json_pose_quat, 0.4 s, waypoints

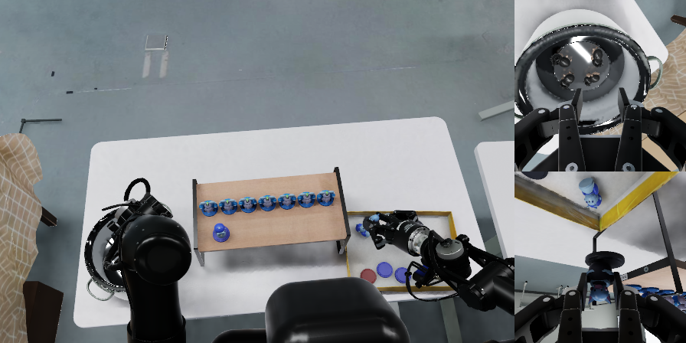R 408 -233 171, 57 41 -71, -58 81 0, 32. L 304 384 200, -1 29 -96, -76 63 19, 44. Camera 10 48 1278, 44 3 -90, 1 -100 -2
{"right": {"position": [0.408, -0.233, 0.171], "rotation": [0.364, -0.282, 0.880, 0.117], "gripper": 0.032}, "left": {"position": [0.304, 0.384, 0.200], "rotation": [0.056, -0.412, 0.900, 0.133], "gripper": 0.044}}

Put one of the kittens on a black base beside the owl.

{"right": {"position": [0.404, -0.158, 0.265], "rotation": [0.364, -0.322, 0.864, 0.132], "gripper": 0.012}, "left": {"rotation": [0.057, -0.411, 0.900, 0.134], "gripper": 0.045}}
